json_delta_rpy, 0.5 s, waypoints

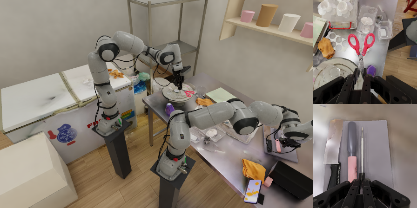R 530 -911 41, 30 7 -95, 17 -99 -2, 4. L 419 -86 285, -2 -29 -96, -100 7 0, 20. Camera -587 -560 1066, 62 43 -66, 58 -82 0

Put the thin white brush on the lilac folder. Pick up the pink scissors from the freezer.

{"right": {"position": {"x": 3.7, "y": -4.3, "z": -16.3}, "rotation": {"roll": -0.7, "pitch": 0.1, "yaw": -1.1}, "grip": 0.00}, "left": {"position": {"x": 9.1, "y": -17.9, "z": 4.2}, "rotation": {"roll": -3.4, "pitch": 0.0, "yaw": -1.5}, "grip": 0.00}}
